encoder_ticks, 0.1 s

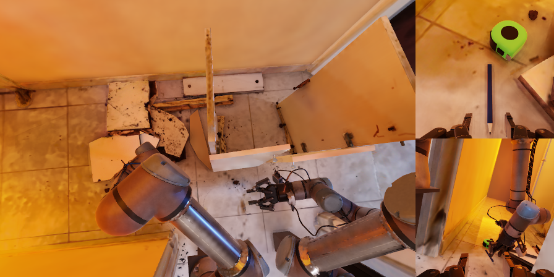R joints 52 -52 146 -110 -42 0, 278 1 277, -6 98 -21, 97 11 23, 45. L joints -53 -153 -98 -195 248 -79, 361 430 48, -17 33 -93, 89 46 0, 45. Camera 406 214 1241, 14 -6 -99, -9 -99 5
2640,1452,3704,793,1565,2046,45,1448,305,938,-168,4869,1155,45

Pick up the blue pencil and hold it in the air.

2639,1458,3706,779,1570,2044,45,1448,298,942,-165,4868,1155,45
